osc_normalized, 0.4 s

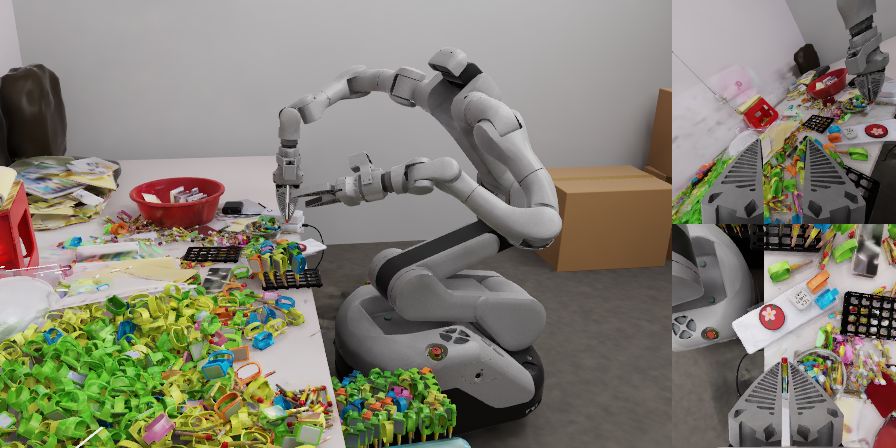R 413 -360 93, 7 5 -100, 97 -22 6, 8. L 471 28 280, 77 -58 -28, -62 -55 -56, 77. Camera 972 1692 839, -32 -88 -34, -94 34 0

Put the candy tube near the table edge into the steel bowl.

[0.286, -0.146, 0.048, -0.047, -0.178, -0.099, 0.94, 0.000, 0.000, 0.000, 0.000, 0.000, 0.000, -0.31]
